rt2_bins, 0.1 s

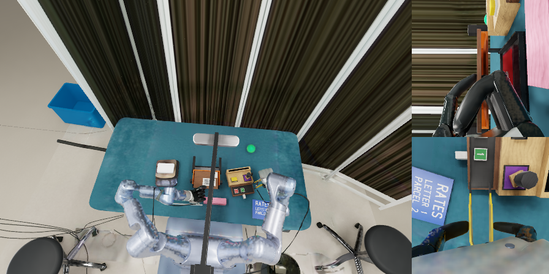R 407 -323 128, -2 8 -100, 97 26 0, 33, tips -10 93 119, -24 122 145, -25 78 85, -39 80 71, -56 81 63. L 360 15 86, 88 -47 -2, -3 0 -100, 5, tips 27 97 113, 53 107 136, 40 78 77, 54 79 64, 69 81 54. Camera -84 1 1346, 54 3 -84, 8 -100 2

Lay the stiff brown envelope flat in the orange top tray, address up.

0 128 128 128 128 128 128 179 128 128 128 128 128 128 128 128 128 128 128 128 128 128 128 128 128 127 128 127 128 196 128 128 128 128 129 129 128 128 128 128 128 128 128 128 128
